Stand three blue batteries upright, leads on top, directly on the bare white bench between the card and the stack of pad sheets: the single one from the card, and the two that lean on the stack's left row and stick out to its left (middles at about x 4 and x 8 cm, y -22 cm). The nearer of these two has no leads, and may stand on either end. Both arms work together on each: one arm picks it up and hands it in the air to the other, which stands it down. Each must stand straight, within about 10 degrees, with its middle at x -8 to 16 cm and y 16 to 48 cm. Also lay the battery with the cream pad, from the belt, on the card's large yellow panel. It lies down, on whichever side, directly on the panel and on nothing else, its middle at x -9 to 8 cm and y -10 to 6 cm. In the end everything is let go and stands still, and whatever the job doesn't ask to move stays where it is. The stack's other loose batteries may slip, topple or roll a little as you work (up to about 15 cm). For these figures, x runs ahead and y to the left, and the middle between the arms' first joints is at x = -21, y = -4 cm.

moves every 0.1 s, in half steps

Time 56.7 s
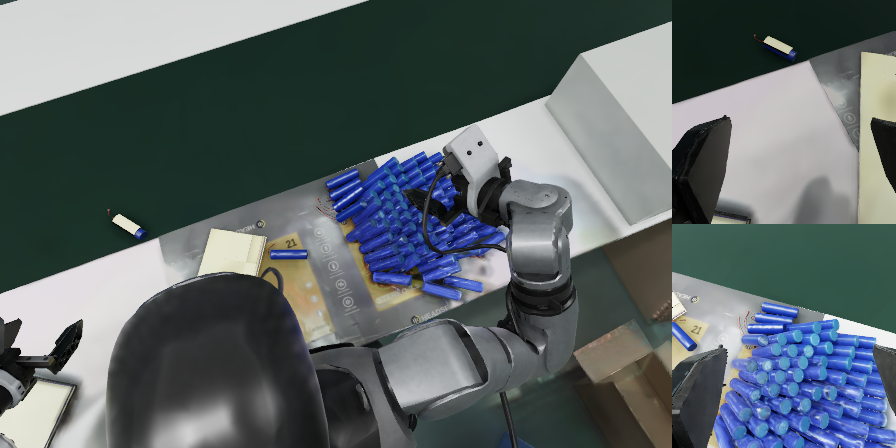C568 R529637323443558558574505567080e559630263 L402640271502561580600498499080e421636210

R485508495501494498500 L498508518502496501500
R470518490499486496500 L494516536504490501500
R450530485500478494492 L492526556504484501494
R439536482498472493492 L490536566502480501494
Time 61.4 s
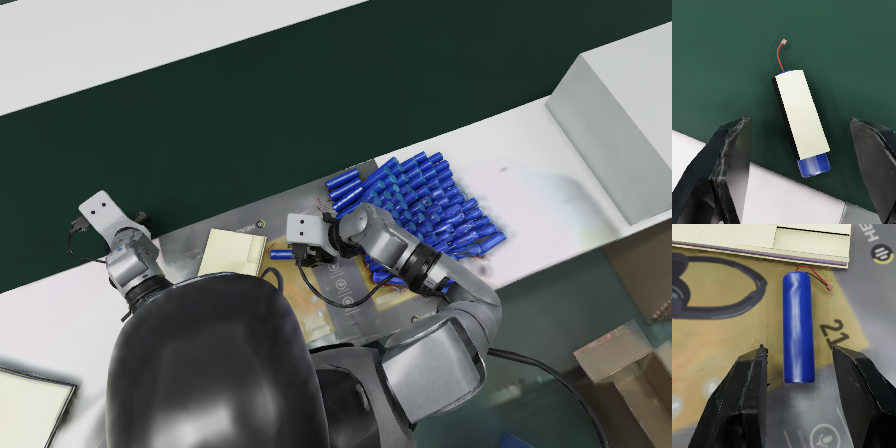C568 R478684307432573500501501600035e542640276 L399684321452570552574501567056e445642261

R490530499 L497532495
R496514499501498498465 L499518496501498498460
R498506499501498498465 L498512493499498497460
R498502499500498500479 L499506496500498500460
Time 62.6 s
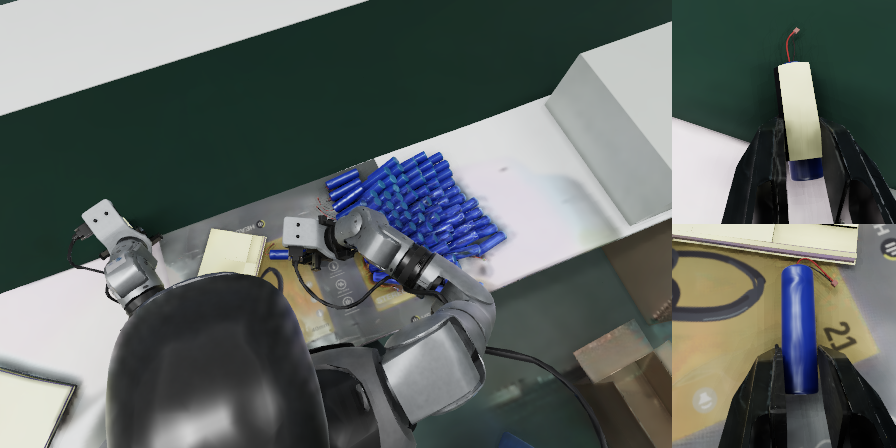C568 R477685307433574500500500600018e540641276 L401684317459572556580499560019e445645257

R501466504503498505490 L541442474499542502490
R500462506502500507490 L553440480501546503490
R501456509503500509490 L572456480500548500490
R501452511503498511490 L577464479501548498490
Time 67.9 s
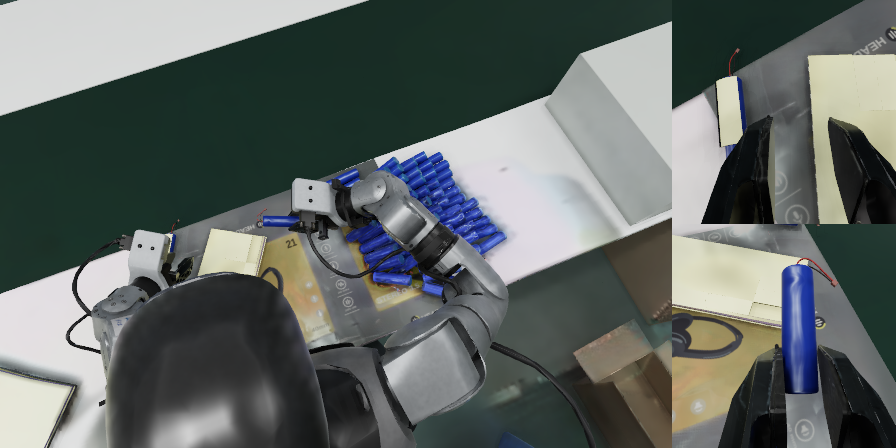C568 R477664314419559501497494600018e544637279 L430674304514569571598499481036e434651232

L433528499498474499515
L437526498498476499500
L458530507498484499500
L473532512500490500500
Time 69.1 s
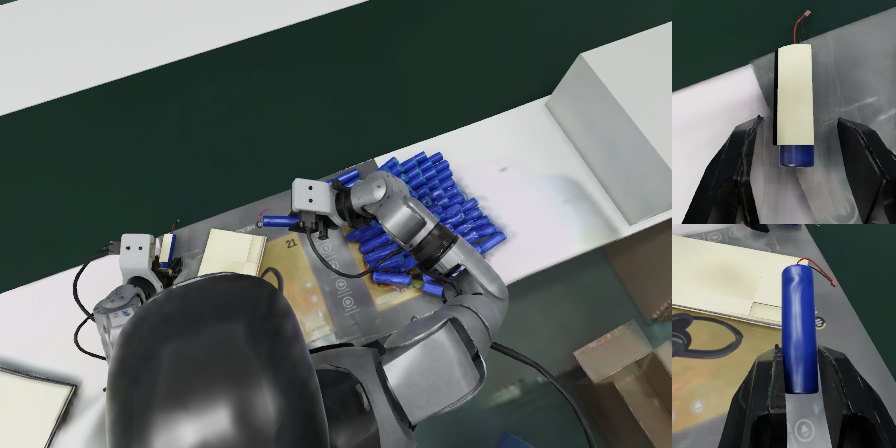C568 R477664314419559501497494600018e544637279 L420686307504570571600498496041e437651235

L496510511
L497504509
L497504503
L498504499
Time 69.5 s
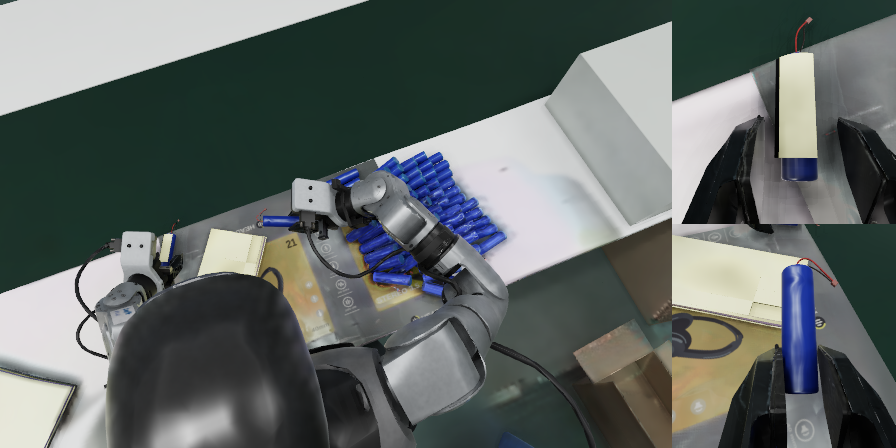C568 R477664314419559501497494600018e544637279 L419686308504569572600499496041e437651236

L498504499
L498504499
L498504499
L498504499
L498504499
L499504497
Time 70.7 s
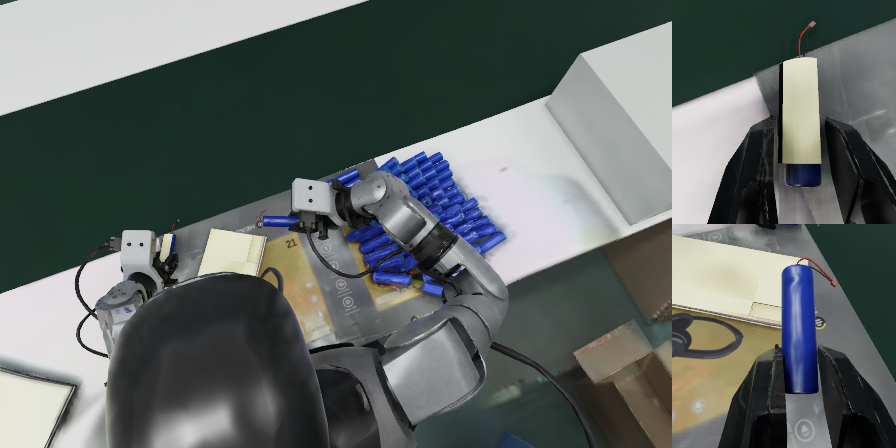C568 R477664314419559501497494600018e544637279 L419686309503569572600500496023e437651237

L501504496499500497474
L501504496499500497483
L499504496499500497483
L501504496499500497483
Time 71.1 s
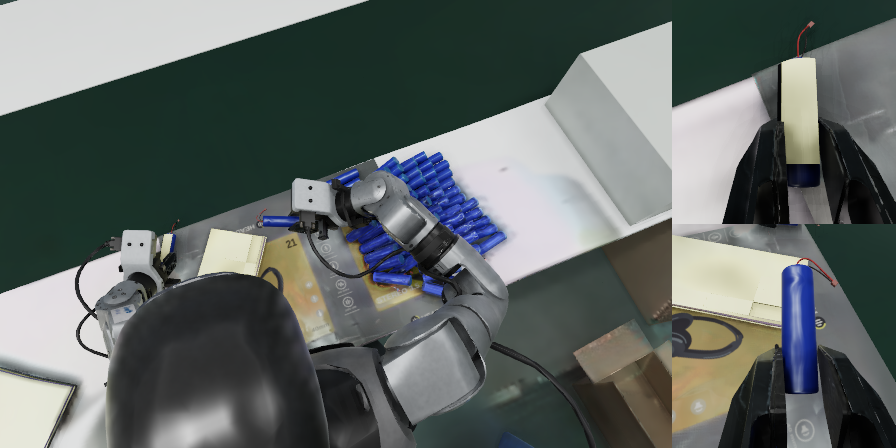C568 R477664314419559501497494600018e544637279 L419686309504569572600500495018e437651237

hold
L499502497
hold
L499502497
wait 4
R499498502 L503486497
R501494504501500503490 L506470496
R500490506 L532454492500510500490
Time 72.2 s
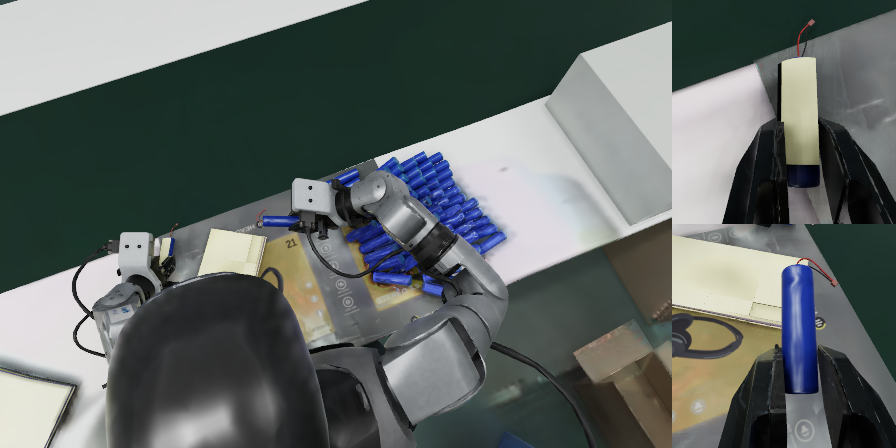C568 R476664315419559501496494600018e544637279 L419686306504573569600497497018e436651236

R501486511503500505490 L556442496505522504490
R501488511 L558440505511524506490
R501486511503500505490 L563444506515526505490
R500482513502498507490 L571452501513528504490
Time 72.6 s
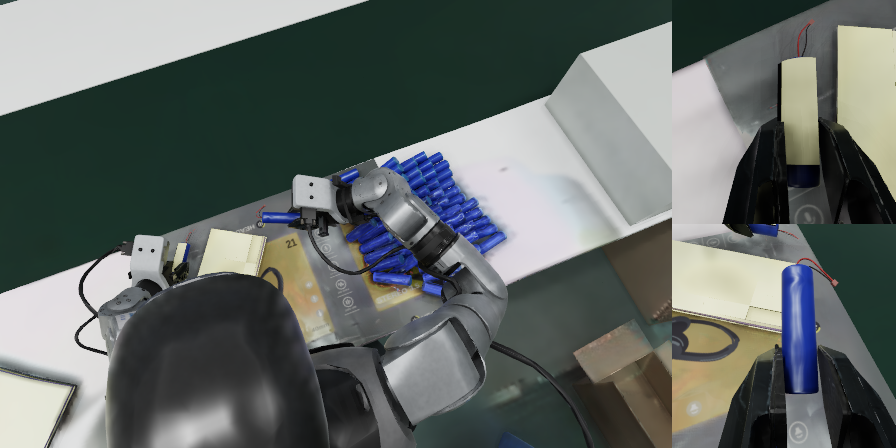C568 R476662316418557500496493600018e544637280 L431681302513574566599496485018e436651232

R500480513502498507490 L578454501513532504490
R501480515502500507490 L582458500513532504490
R503478516502500507490 L585466497514532503490
R502476518504500508490 L583468496514530503490
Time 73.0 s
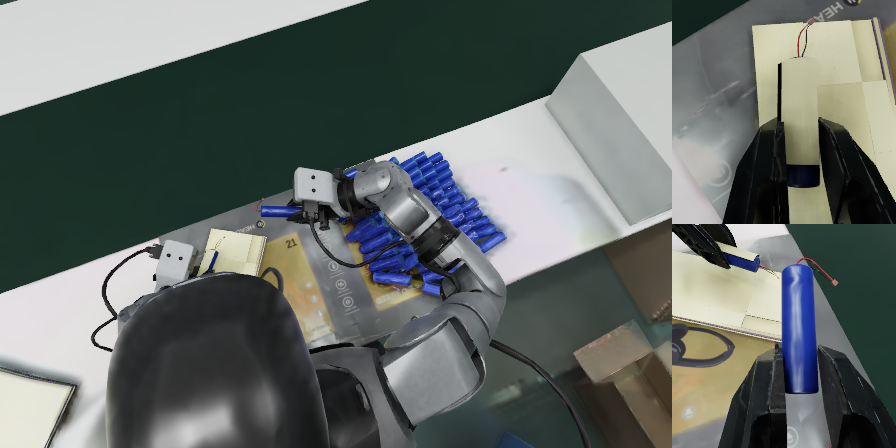C568 R476659318416554500495492600018e543636281 L444679298524574563595496469018e437652229

R502476518503500509490 L585474497514532503490
R502476518503500509490 L590480496515534501490
R502476518501498509490 L588484496515532501490
R501476515502498507490 L585484499515530501490
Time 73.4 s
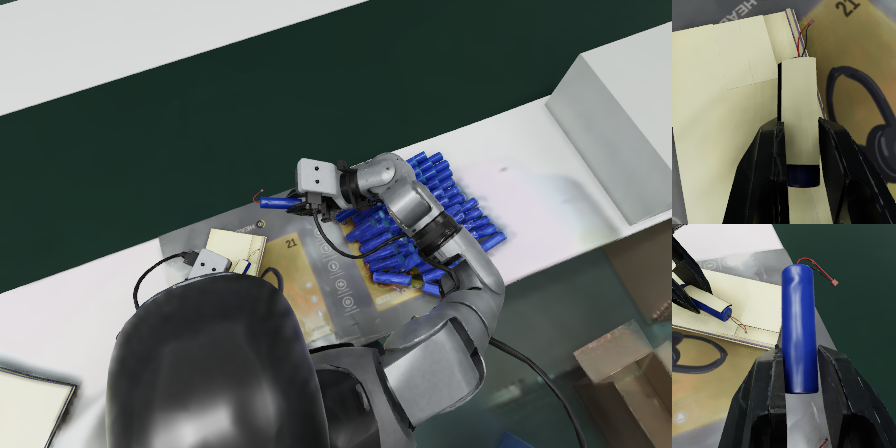C568 R476657320414550500495491599018e543636282 L455680294533574559590495456018e439653227

R502482513503500505490 L577484503516528501490
R503484511503500505490 L567486501515526499490
R503486511 L558486505515522499490
R501486509 L546482509515516499490
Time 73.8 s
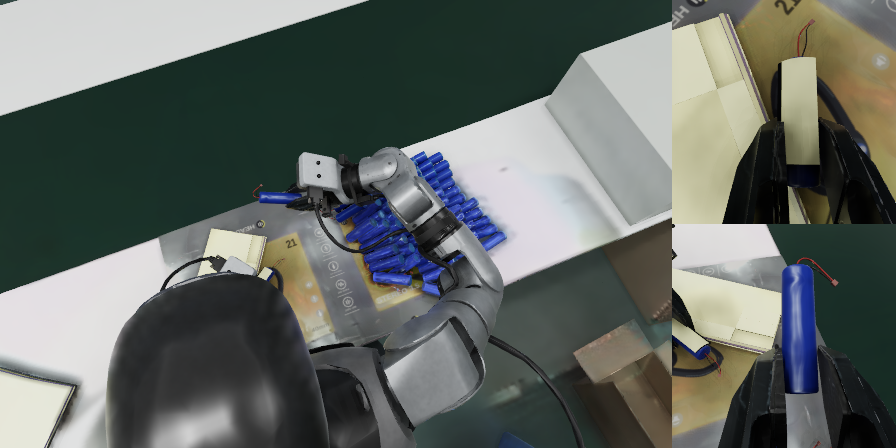C568 R476655321413549500494490599018e542635282 L464682291539573555584496446018e440653226

R501488509501502504490 L537482510515514499490
R502488507 L534482511513512498490
R502490507 L532482513513512498490
R502490507501500503490 L530482512513510498490
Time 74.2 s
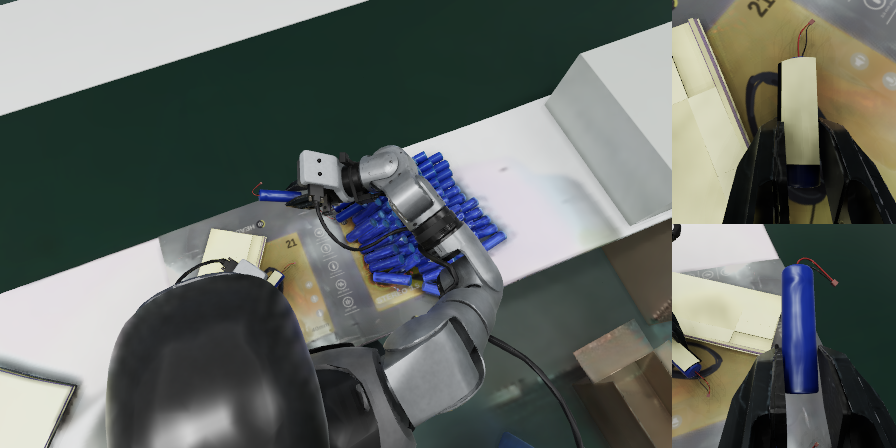C568 R476654321412548500495490599018e542635283 L468683290542573554582496442018e441653225

R502490507 L527482513513510498490
R502490507 L527482513513510498490
R502490507503500503490 L527482513513510498490
R502490507 L525480515513510498490
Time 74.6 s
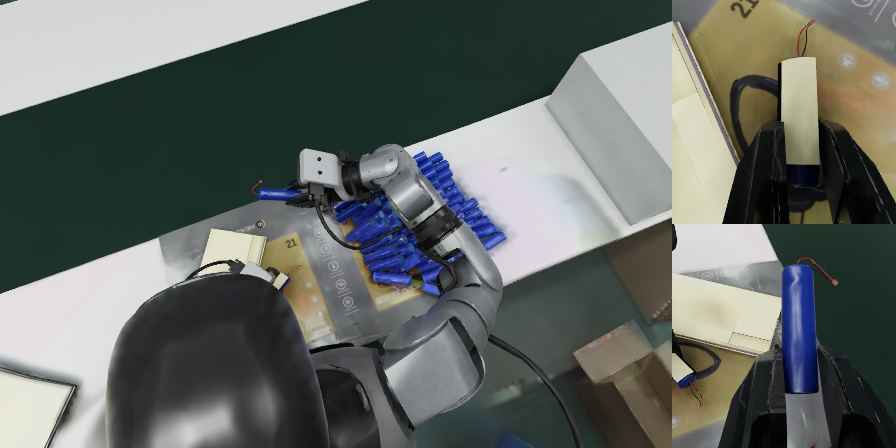C568 R476654322412547500494490599018e542635283 L470684290543573552580496440018e441653225

R502490507 L520478515513508498490
R502492507 L516476516513506498490
R503492505 L513476517513506498490
R503494505 L513476517513506498490
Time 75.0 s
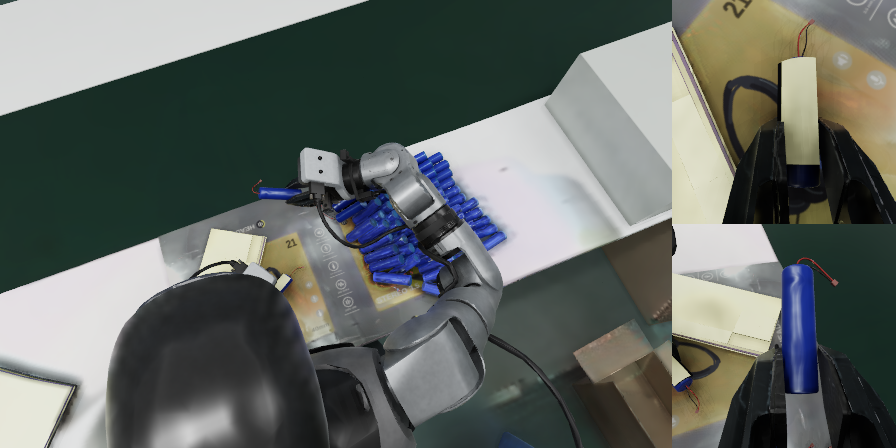C568 R476653322412547500494489599018e542635283 L471684290544573552579496439018e441653225

R501494503 L513476517513504498490
L509478516511504497490
L507484511509502499490
L504492506
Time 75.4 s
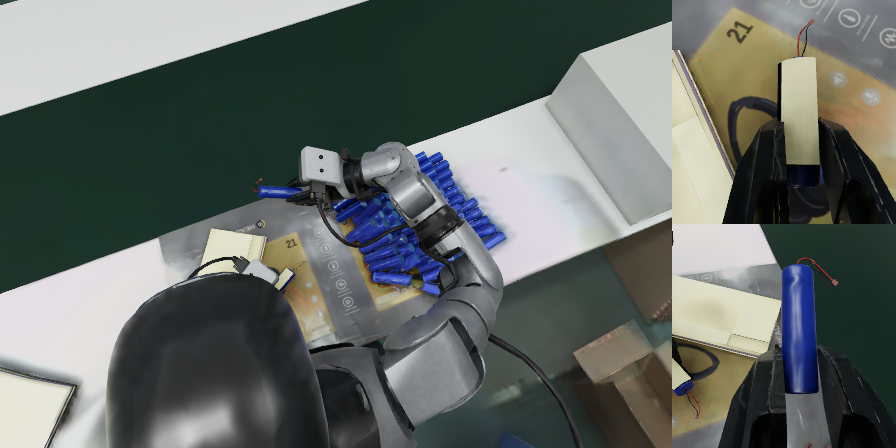C568 R476653322411546500494489599018e542635283 L472681291545570555578499437018e441653226

L501496503
hold
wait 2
L501516498
L501532498
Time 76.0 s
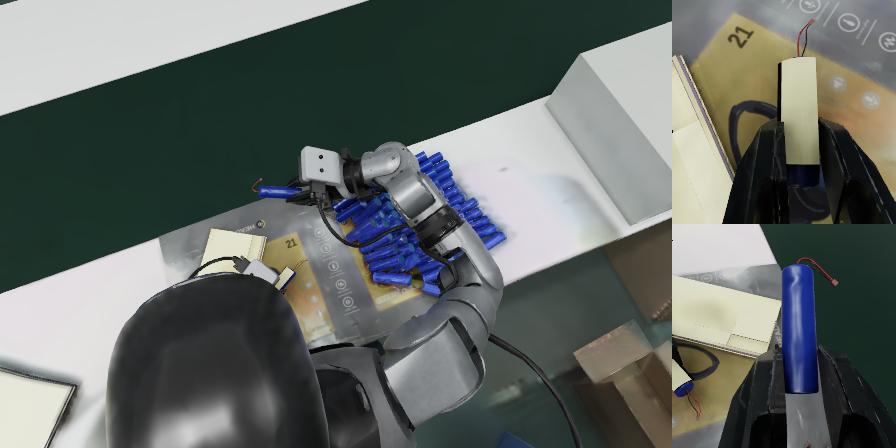C568 R476652322411546500494489599018e542635283 L472682291545570556578499437018e442653225

L500536500
L500532500
L500518500499500497521
L499510497499500497521
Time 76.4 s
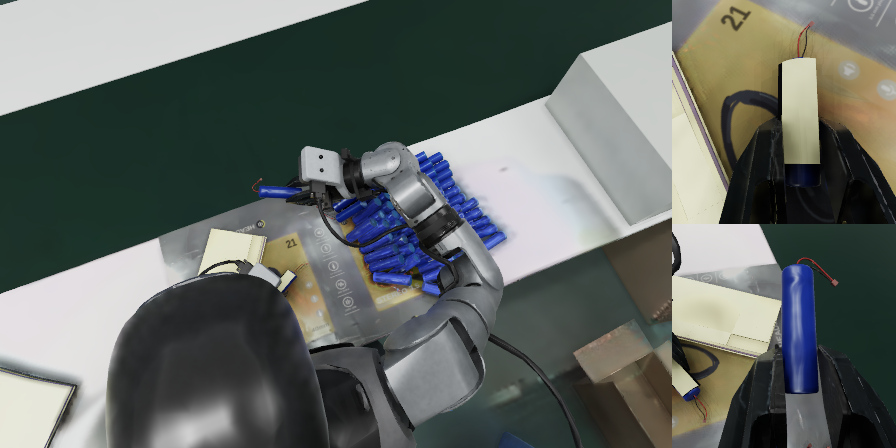C568 R476652322411546500494489599018e542635283 L472686292545570556578500437028e442653224

L498504499498500499517
L501506496
L499506496
L501506496
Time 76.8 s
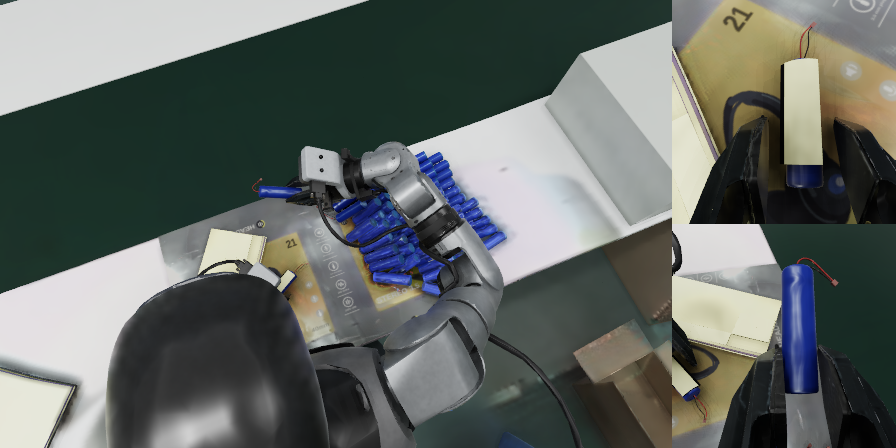C568 R476652322411546500494489599018e542635283 L472686292545570556578500437037e442653224

L501504498
R496500499 L493490489499500497500
R492502497 L486476478497498495500
R487502496 L489452477499494483500
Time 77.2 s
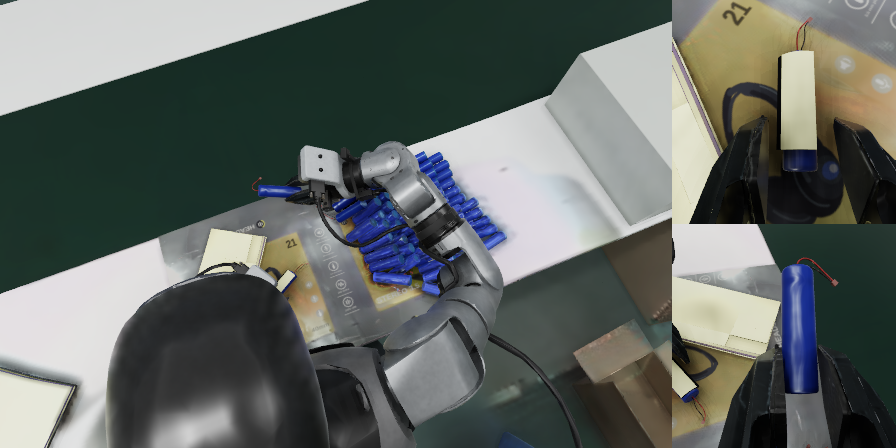C568 R476652322411546501495488599018e542635283 L471684290546569556579497438037e442653222

R482502492 L494438481499492470500
R475504487 L488438492500488462500
R473504487 L480442502499488460500
R467506485 L471448511499488458500
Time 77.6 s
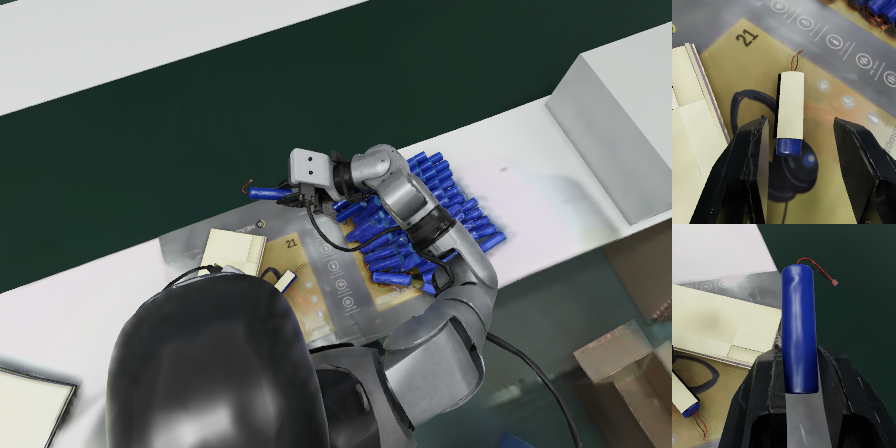C568 R472652321411546501495489599018e540635284 L469675288556559558580480443037e442653220

R465506484 L465452516498488457500
R460506480 L459454522498486457506
R458506480 L455458521498486457506
R455506478 L453460520498488457500
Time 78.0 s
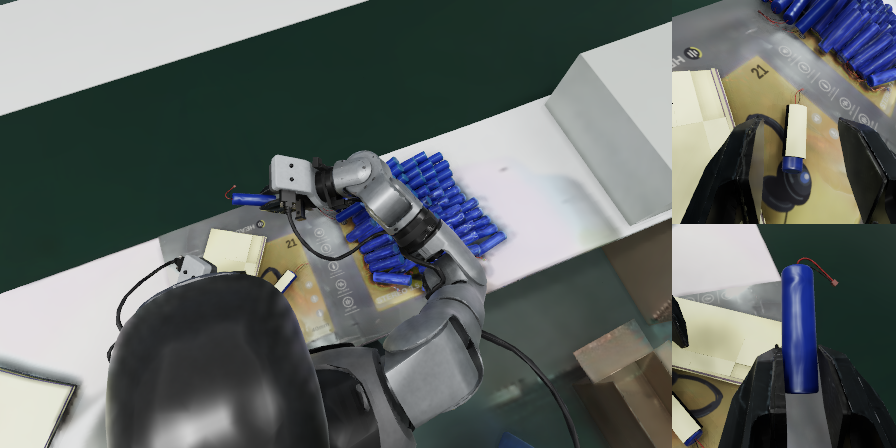C568 R465652318411546500495489599018e537637284 L463667292565544562576459450042e442653224

R456506479 L451462520498488457500
R456506479 L453462522496488454500
R455506478 L453464522496486454500
R455506478 L453464522496486454500
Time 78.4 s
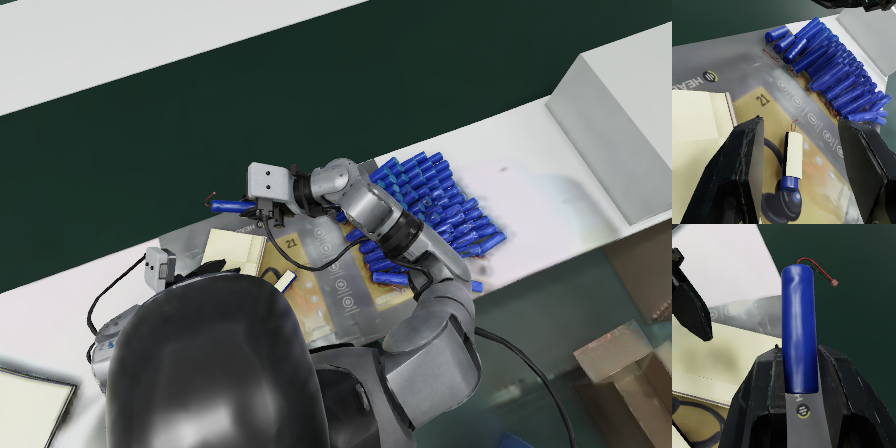C568 R458652315411546500495489599018e532638285 L455661296569528566566440456042e440653229

R456508479 L451464521496488454500
R458508480 L451466521498488455505
R464506482 L453468520497490459505
R475506485 L466478514499492470500
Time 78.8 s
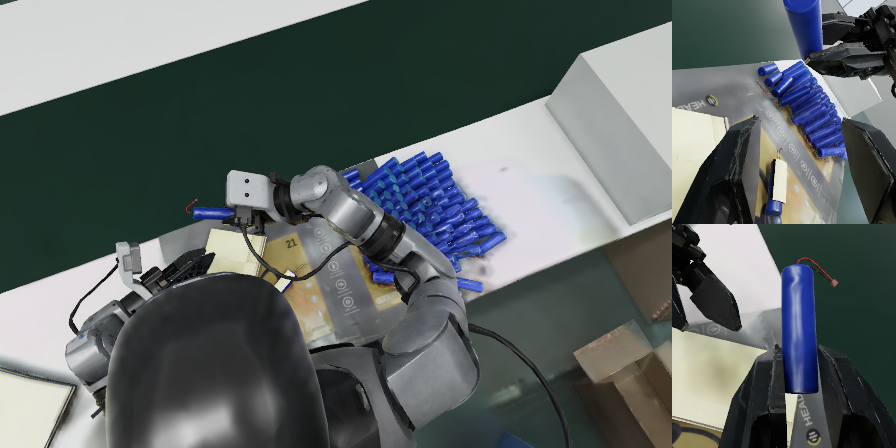C568 R451652313411546500495489599018e528639286 L447655300569511571551423462046e438652234

R481506487 L471480511498494474500
R482504490 L473482510499494477500
R482502490 L475480513501494479500
R484502490 L478482509501496484500
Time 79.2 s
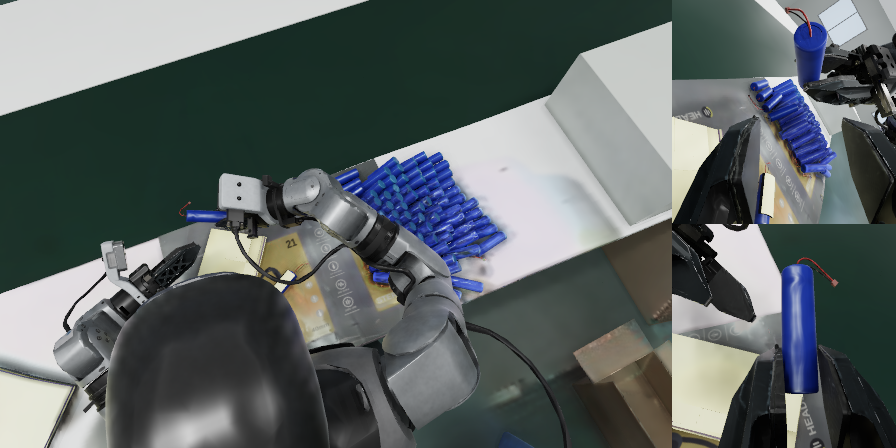C568 R449652312411546500495489599018e526639286 L443653302568504573543417464046e436651237

R488504492 L483486507502496488500
R490504492 L485486506501498490500
R490504492 L487486506501498490500
R488504492 L487484508502498488500
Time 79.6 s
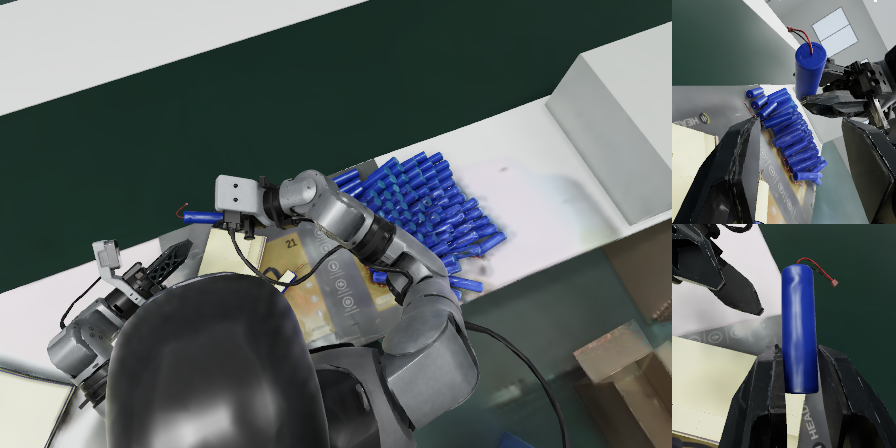C568 R448652311411546500495489599018e525639286 L441652303567500575539414466046e435650238

R486504491 L485486508502498488500
R488504492 L485486506501498490500e485492499
R490504492 L491488503e486494497
R494504494 L495490503
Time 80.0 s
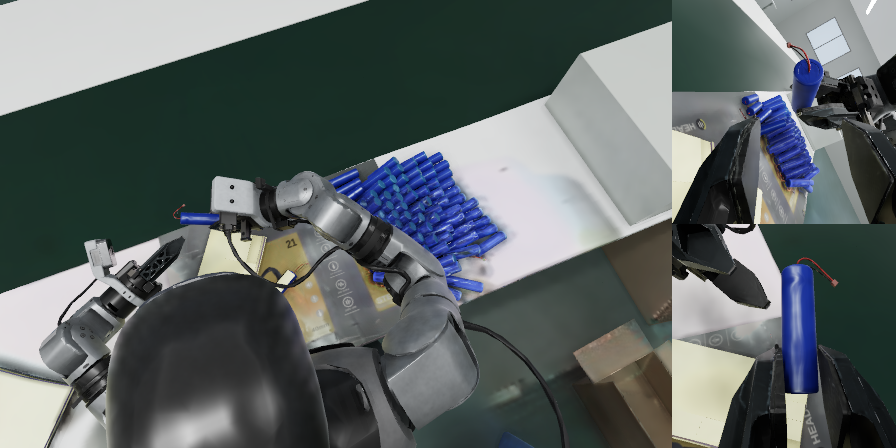C568 R447652311411546500495489599018e524639286 L439651304566497575535412467046e434650238

R494502494 L499494502
R496502494 L497496501
R496502494 L497494501
R495502496 L497494501
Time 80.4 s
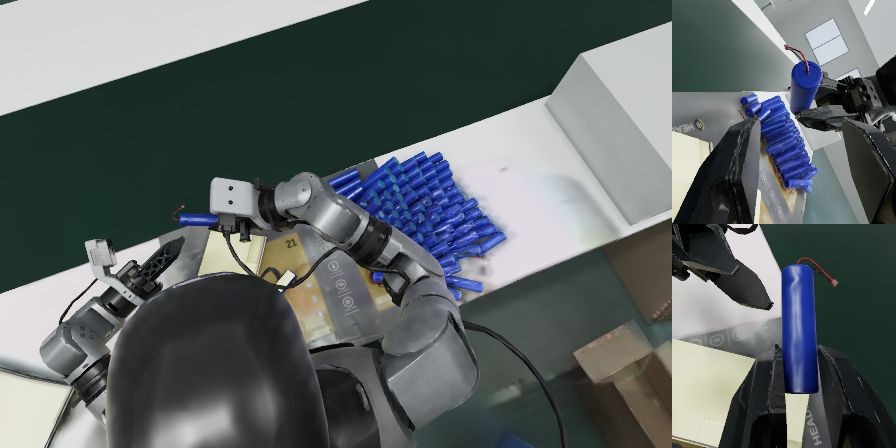C568 R447652310412547500494489599018e524639286 L439651304566497575534412467046e434649238

R497502497 L500496500
hold
hold
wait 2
L509498511
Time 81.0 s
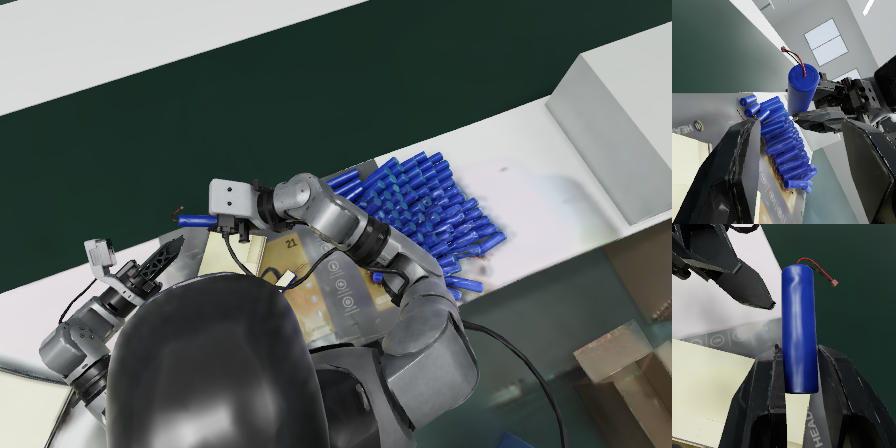C568 R446653310412547500494489599018e524639286 L439651304566497575535412466046e434650239

L518496521
L529494533503500499489
L534498537501498498489
L529500533499498497488
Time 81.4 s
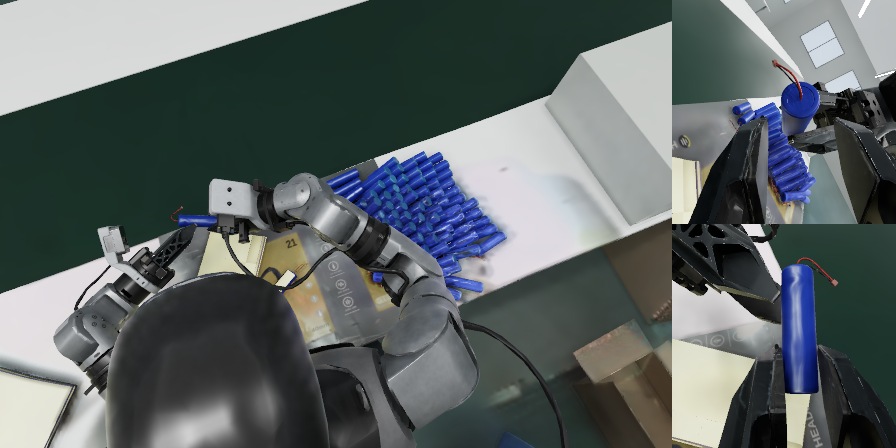C568 R446653310412547500494489599018e524639286 L444649309566494575533412465036e437650242

L522502529498498499494
L511502516
L506504508
L503504503497500501468
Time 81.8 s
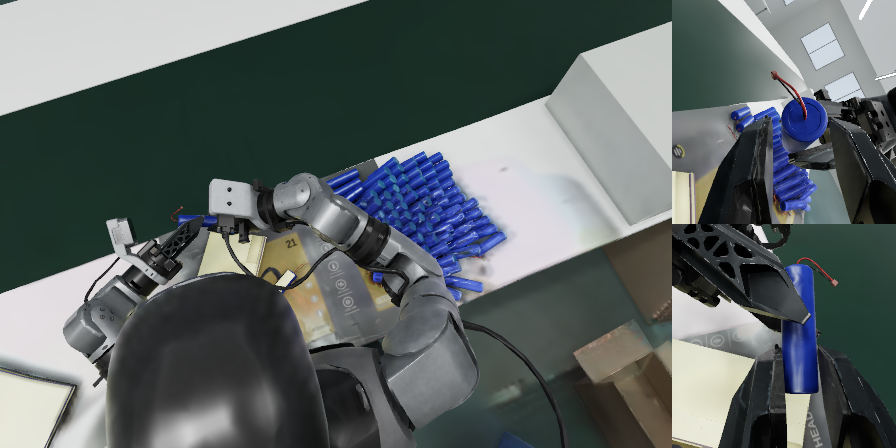C568 R446653310411547500494489599018e524639286 L446649312565495576533412465025e439650244

L503504503500500500468
L503502503500500500482
L504502501500502500483
L504500501500502500483
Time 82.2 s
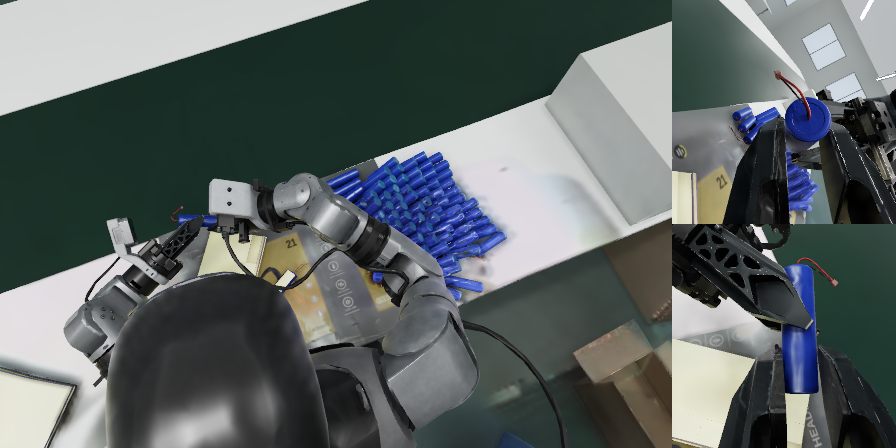C568 R446653310412547500494488599018e524639286 L446650312565495576534412465018e439650244

R500500500499500502518
R500500500499500502518
R500500500500500500515
hold
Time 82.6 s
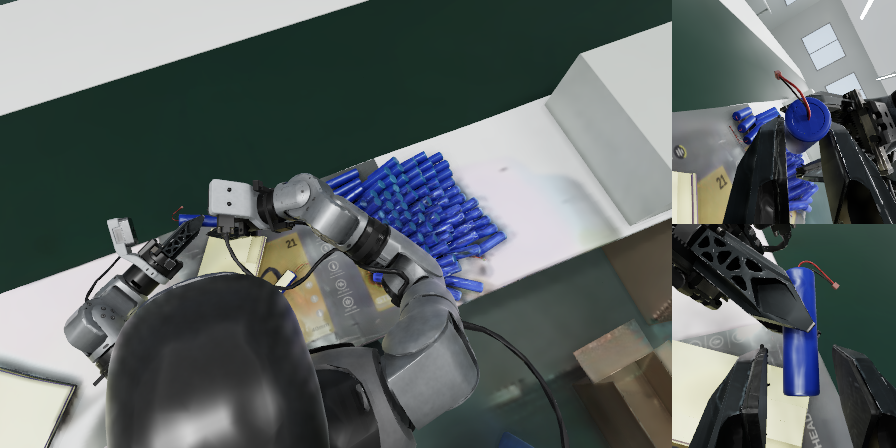C568 R446653310411546500494488599035e524640286 L446650312565495576533412465018e439650245

hold
hold
hold
R516498501 L482496498498498506490
R531496502 L464492494496498513490
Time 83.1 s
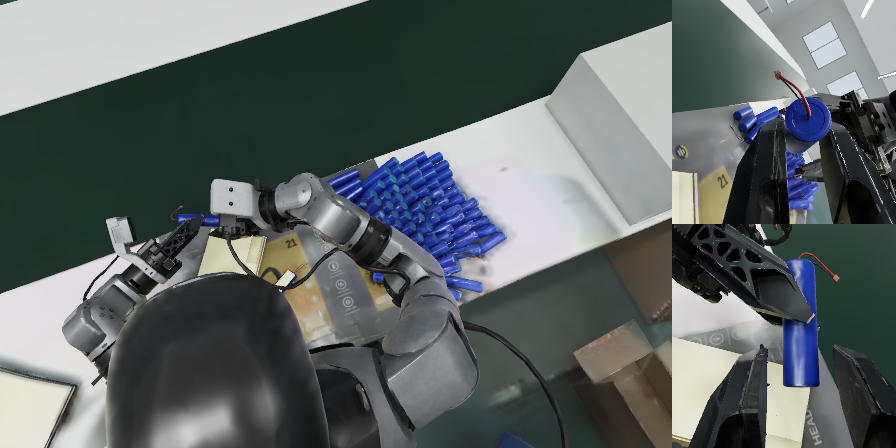C568 R448653311412547500494488599035e525639286 L445649312565496576535413466018e438649245

R558496505500500494500 L443494487494496523490
R570494505500498487500 L430498481492494529490
R560496503500498487500 L444500485494494525490
R558498503500496481500 L445506482493496527490
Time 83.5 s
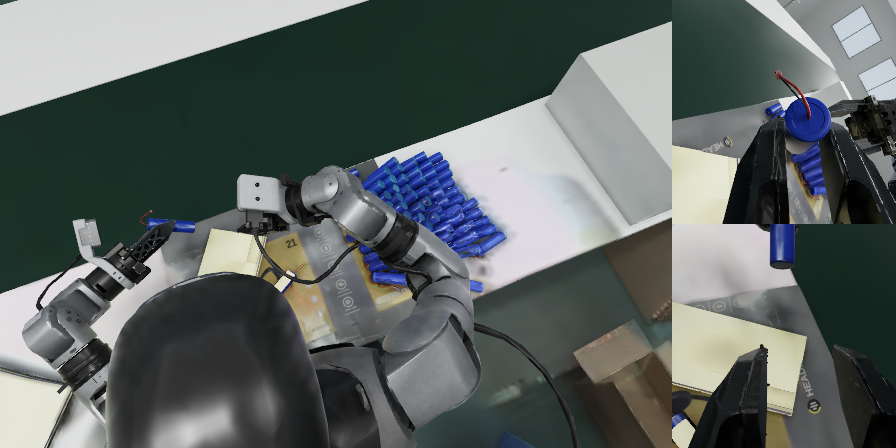C568 R458652312415553500492488599035e533637286 L434649309563510577550419470018e430646243

R566502503499496472500 L434512476492494531490e451474469
R553502505499498477500 L444512479493494527490e459478471
R549500504499496477500 L448514478494496525490
R557506506501496473500 L440516478494494530490
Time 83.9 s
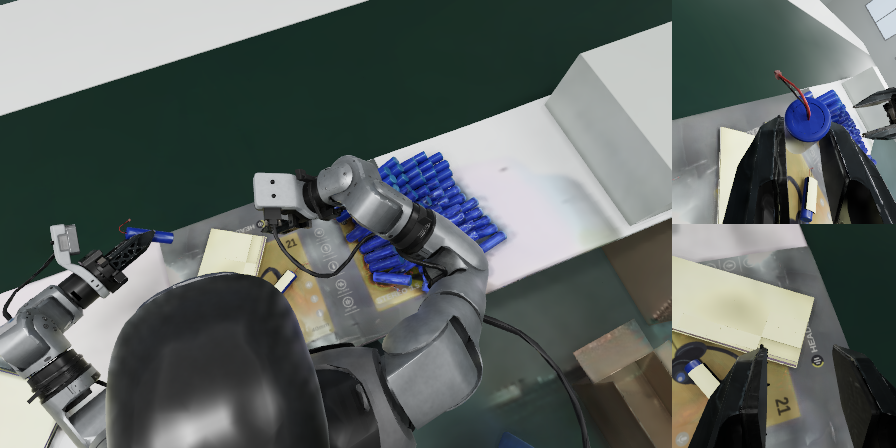C568 R469653312425566498488489599035e538632288 L425651306558524578564428475018e423642239

R552506509502498475500 L442516478495492528490
R551510505500496475500 L442522478494492530490
R559512507501496471500 L432526475493492534490
R549510510502498475500 L440522478494492530490
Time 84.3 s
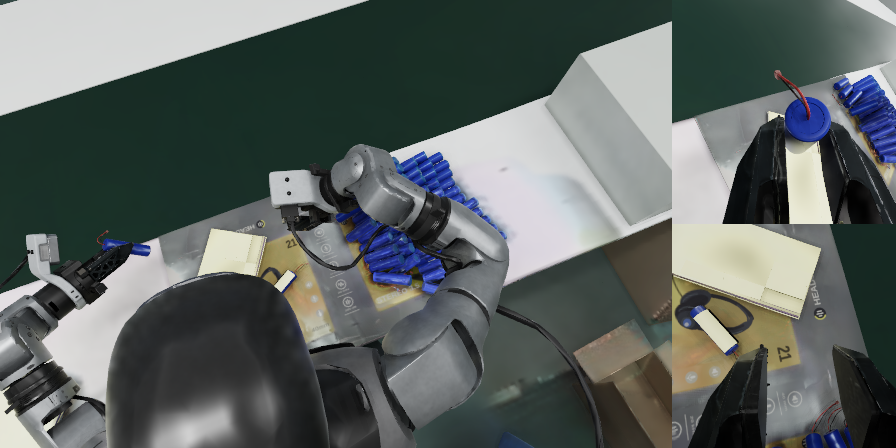C568 R478655313436577496484491598035e542626290 L415655302551537578577439479018e419639235

R551514511503498473505 L438526477494492532490
R559518512502498469505 L432530475493492534490
R552514513503500473500 L440524478492492529490
R552518513503498473500 L438528477494492532490
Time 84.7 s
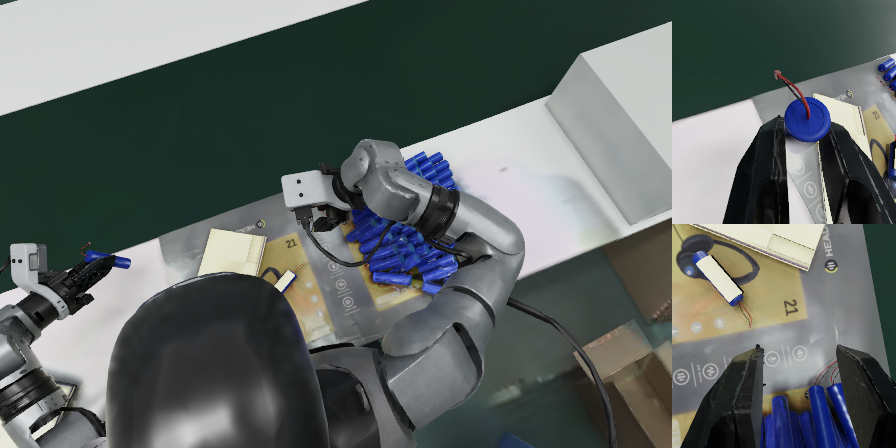C568 R487658313450586495480494598039e545621291 L407659299542547577586452483018e417637232

R559522513504498470500 L430534475492490535490
R552518515504500474500 L438528477494490532490
R552520513504498474500 L436528476495490534490
R556522515503498472500 L431532473494490536490
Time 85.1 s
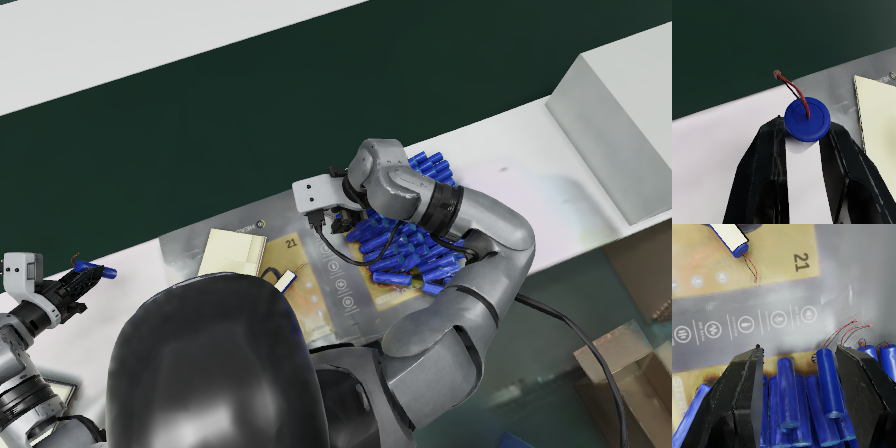C568 R495662314464593495476496597039e547618291 L399665296531556577594467487018e417637230

R551518517504500474500 L436528476494492532490
R546518515503500478500 L442524478494492530490
R544516513505500479500 L448522478495492528490
R544514515504500480500 L448520480495492528490
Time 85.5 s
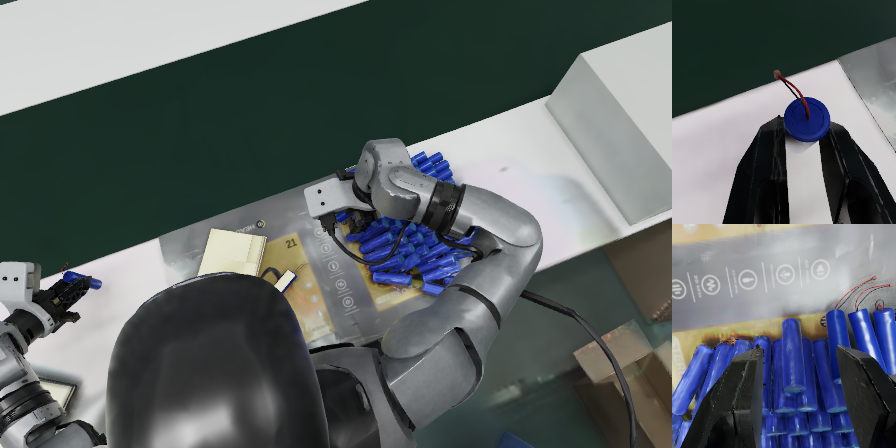C568 R503665315477597495474499596039e548616291 L391670293520562576598482490018e417637229

R535510514504500482500 L454518480494492523490
R525506513504502489500 L463512483496494518490
R523504514504502489500 L467506485497494514490
R523504512503502491500e503482503 L469506485497494514490
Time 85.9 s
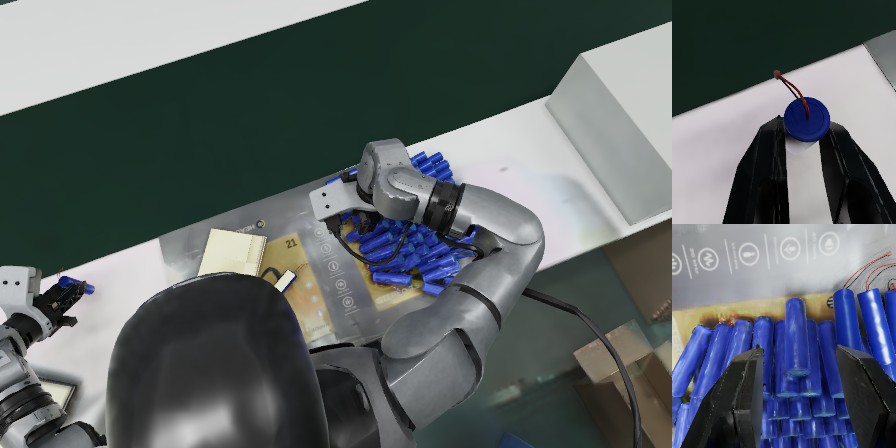C568 R506667316484599495472500596039e548615291 L388673292514565575599489491018e417637229

R523504512503502491500e503480503 L469506485497494514490
R521506507503504492500 L469504485497494514490
R517508506503502492500 L471506486498494512490
R518504510503502492500 L472506484498494512490
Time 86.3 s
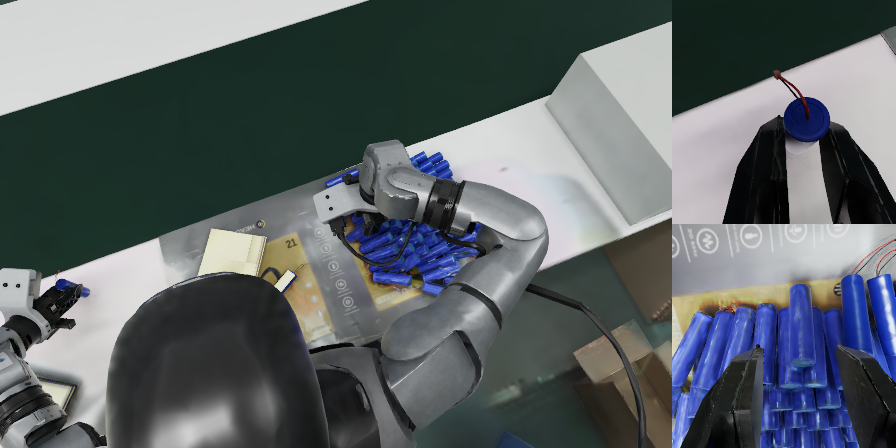C568 R508668315488599495471502596039e548613292 L385675291510566574600495492018e417637229

R517502512503502492500 L473504485497496509490
R515498513504504495500 L479502489497496508490
R511498512505504497500 L482500490498496506490
R509496511 L483492494501496504490
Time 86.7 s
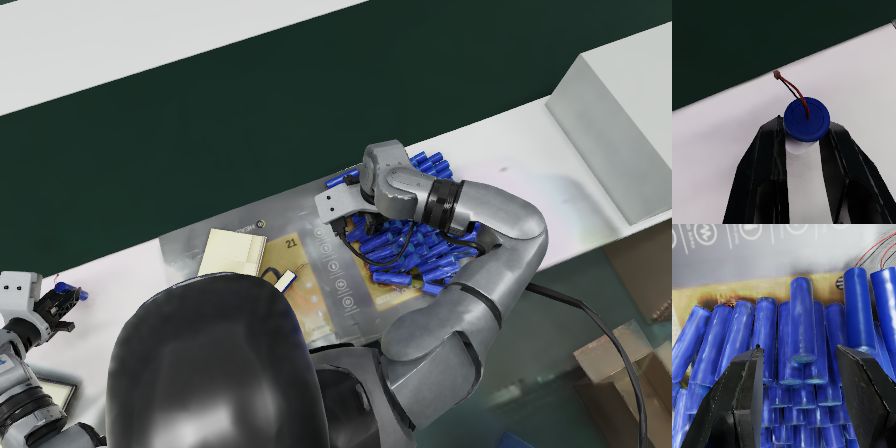C568 R509668316490599495471502596039e548613292 L384676290508568573600496492018e417637229

R509496511 L484492492501496504490
R509496511 L484492492501496504490
R506498508 L484492492501496504490
R504498506 L487494494
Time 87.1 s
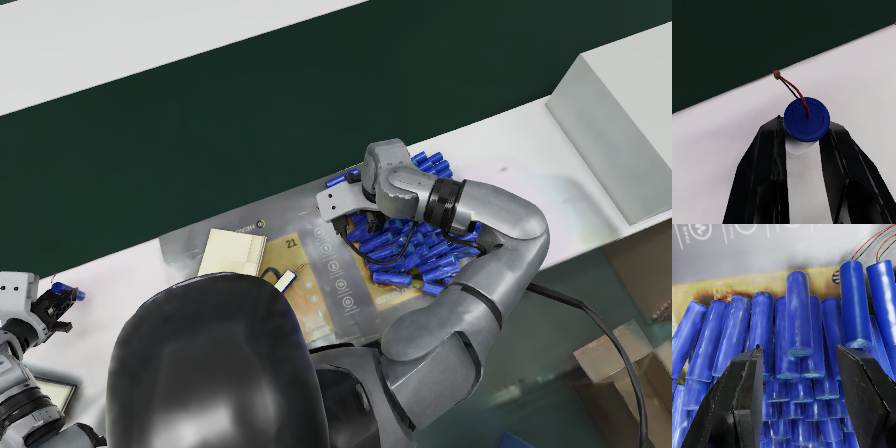C568 R510668317490599496472501596039e548613292 L383675290507567574600497493018e417637229

R503500503 L491498495
L495498496
hold
hold
